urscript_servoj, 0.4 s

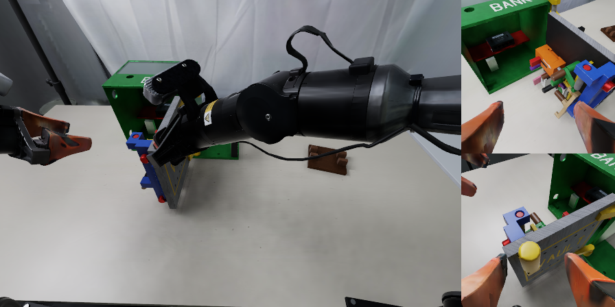R joints 53 93 -67 7 16 -6, 276 89 241, 47 66 -58, 81 -58 0, 60. L joints 40 68 -41 -61 63 97, 282 278 240, 66 -49 -57, -59 -80 0, 69. Camera -14 -12 481, 72 0 -70, 0 -100 0
servoj([0.9190, 1.6294, -1.1757, 0.1239, 0.2755, -0.1104]) # right
rq_move(101) # right
servoj([0.6922, 1.1941, -0.7100, -1.0725, 1.0921, 1.6942]) # left
rq_move(78) # left

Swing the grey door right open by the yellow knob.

servoj([0.9255, 1.6560, -1.1929, 0.1474, 0.2437, -0.1391]) # right
rq_move(77) # left
